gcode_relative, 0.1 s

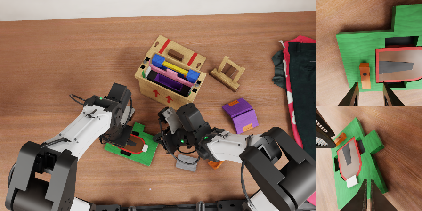R 237 30 33, 15 75 -65, 59 -59 -55, 4. L 235 160 42, -6 2 -100, -39 -92 1, 30. Camera 24 31 896, 36 -1 -93, -4 -100 0

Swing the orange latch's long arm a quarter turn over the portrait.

T1 G91 G1 X0.0 Y0.0 Z0.0 A0.0 B0.0 C0.0 S2.9
T2 G91 G1 X0.9 Y-0.4 Z0.6 A-0.2 B0.1 C0.1 S30.2
